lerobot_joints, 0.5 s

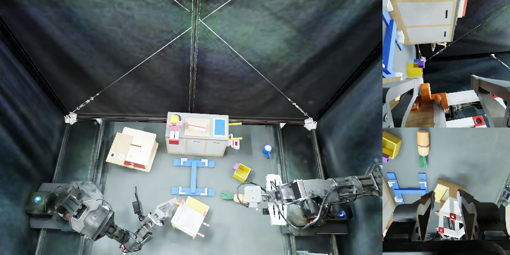R joints 9 -34 22 -2 86 10, -30 -239 292, 0 26 -97, -100 1 0, 31. L joints -29 34 39 104 95 108, 12 55 121, 74 -66 16, -15 7 99, 65. Camera -214 14 1245, 44 -1 -90, 2 -100 2
{"right_j1.pos": 8.9, "right_j2.pos": -33.8, "right_j3.pos": 21.8, "right_j4.pos": -2.4, "right_j5.pos": 86.3, "right_j6.pos": 10.3, "right_grip.pos": 49, "left_j1.pos": -28.9, "left_j2.pos": 34.0, "left_j3.pos": 39.3, "left_j4.pos": 104.4, "left_j5.pos": 94.6, "left_j6.pos": 108.3, "left_grip.pos": 100}

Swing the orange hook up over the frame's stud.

{"right_j1.pos": 9.1, "right_j2.pos": -33.4, "right_j3.pos": 21.6, "right_j4.pos": -2.0, "right_j5.pos": 86.2, "right_j6.pos": 9.9, "right_grip.pos": 49, "left_j1.pos": -29.5, "left_j2.pos": 33.8, "left_j3.pos": 39.2, "left_j4.pos": 104.7, "left_j5.pos": 94.8, "left_j6.pos": 108.1, "left_grip.pos": 100}
